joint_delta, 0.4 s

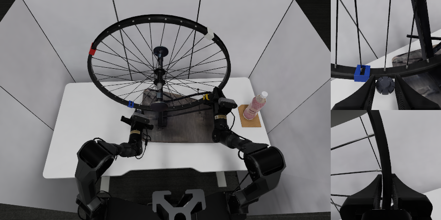R joints 18 97 -39 24 -63 3, 448 -249 283, 99 -6 12, -2 -95 -31, 13. L joints -40 110 -42 -44 -59 44, 419 128 148, 97 -4 -23, -14 -90 -42, 28. Camera -81 11 1035, 50 -2 -87, -4 -100 0

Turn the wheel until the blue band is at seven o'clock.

R504494509503497500525 L544414540502546630472
